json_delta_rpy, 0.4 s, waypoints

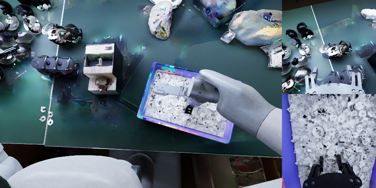R 287 -250 43, 1 13 -99, 97 -23 -2, 34. L 470 415 268, 79 -20 -57, -26 -97 -1, 71. Camera 147 -193 845, 22 16 -96, 3 -99 -16

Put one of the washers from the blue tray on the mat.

{"right": {"position": {"x": -2.0, "y": 0.2, "z": -0.4}, "rotation": {"roll": 0.1, "pitch": 0.4, "yaw": 0.1}, "grip": 0.26}, "left": {"position": {"x": -0.2, "y": -0.1, "z": 0.0}, "rotation": {"roll": 0.0, "pitch": 0.1, "yaw": 0.0}}}
